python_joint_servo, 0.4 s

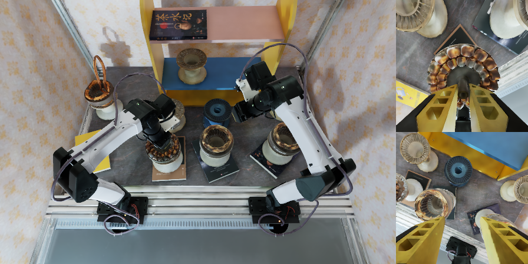R joints 26 82 97 -82 1 0, 272 -174 282, 35 16 -92, 43 -90 0, 56. L joints -35 82 75 -76 0 0, 207 140 172, 9 -7 -99, -62 -79 0, 15. Camera -177 -13 949, 48 1 -87, 0 -100 -1
right.servo_j([0.449, 1.437, 1.700, -1.430, 0.019, 0.003])
right.gripper.move(0.056)
left.servo_j([-0.612, 1.434, 1.314, -1.322, 0.004, 0.009])
left.gripper.move(0.015)

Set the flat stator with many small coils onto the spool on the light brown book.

left.servo_j([-0.607, 1.435, 1.258, -1.278, 0.011, 0.010])
left.gripper.move(0.038)
